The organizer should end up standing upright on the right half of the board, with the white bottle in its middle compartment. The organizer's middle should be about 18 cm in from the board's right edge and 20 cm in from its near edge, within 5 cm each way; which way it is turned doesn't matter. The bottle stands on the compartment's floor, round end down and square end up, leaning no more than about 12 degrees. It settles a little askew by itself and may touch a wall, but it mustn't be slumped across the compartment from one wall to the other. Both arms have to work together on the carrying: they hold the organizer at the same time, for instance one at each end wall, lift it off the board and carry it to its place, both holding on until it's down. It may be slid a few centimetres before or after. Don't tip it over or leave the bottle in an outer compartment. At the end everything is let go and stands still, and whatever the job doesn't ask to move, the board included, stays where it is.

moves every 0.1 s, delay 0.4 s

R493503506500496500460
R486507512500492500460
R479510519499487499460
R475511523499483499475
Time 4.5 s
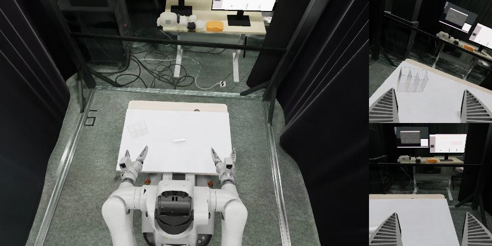C559 R563808391502535594600500498119e539770229 L437812391503537593595469509119e446767228

R474509524499481499484
R476508524499480498500
R478508522500480498500
R479507521499480498500
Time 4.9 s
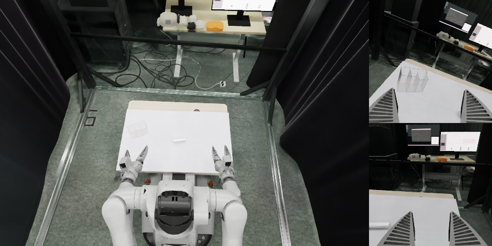C559 R557812396489536592599500512060e546778235 L437812391503537593595469509119e446767228

R480507520499481497500
R482506521499481496500
R483507520498480496500e547510552
R484507520499480495500
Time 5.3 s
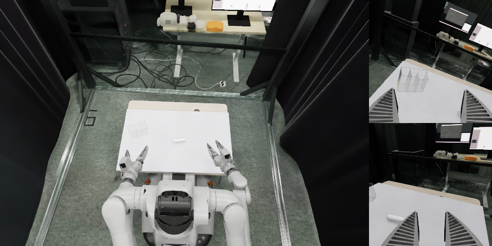C559 R547816404465539585592499539050e562793250 L437812391503537593595469509119e446767228

R484507519499481495500
R482505519498481495500
R483504520499481494500
R484503521499481494500
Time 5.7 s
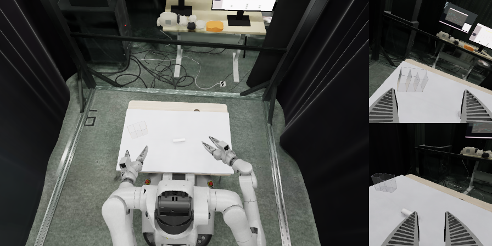C559 R540820411444543571578497563050e580799269 L437812391503537593595469509119e446767228

R485505522499482494500
R486504523499482493500
R487505523500482492500
R488504525500483492500
